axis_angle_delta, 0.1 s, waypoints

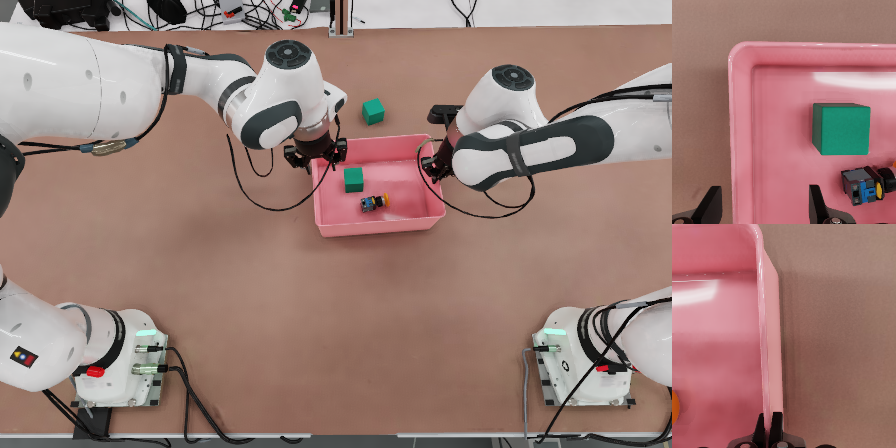R 383 -226 101, -1 11 -99, 6 -99 -11, 6. L 387 63 151, 1 -10 -100, 8 -99 10, 58. Camera -57 19 935, 36 1 -93, 0 -100 -1

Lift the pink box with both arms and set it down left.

right position: 0.2 0.1 -0.8; rotation: -0.79 0.12 -0.60 1.5; gripper: 0.0
left position: -1.9 2.0 -2.9; rotation: 0.44 0.27 -0.86 1.2; gripper: 5.8
